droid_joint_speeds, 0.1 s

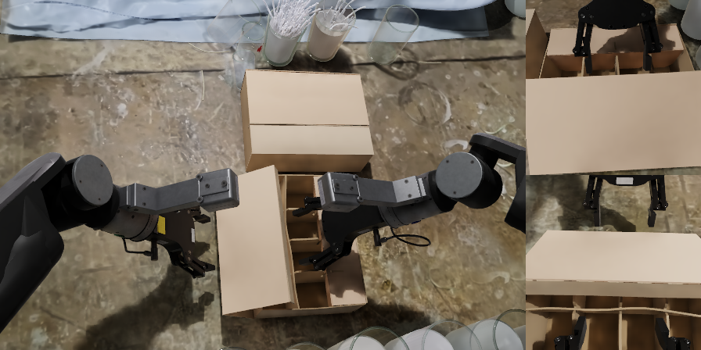R joints 66 48 -93 -91 41 19 40, 405 -45 84, 3 63 -78, 100 -5 -1, 70. L joints -56 48 81 -81 -28 9 -55, 417 105 56, -3 -63 -78, -100 5 0, 69. Camera 163 192 859, 40 -21 -89, -14 -97 17

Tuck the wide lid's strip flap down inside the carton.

[-0.01, -0.07, 0.01, 0.01, 0.01, 0.06, -0.06, 0.00, 0.04, -0.10, 0.02, 0.06, 0.03, 0.00, 0.08, 0.01]
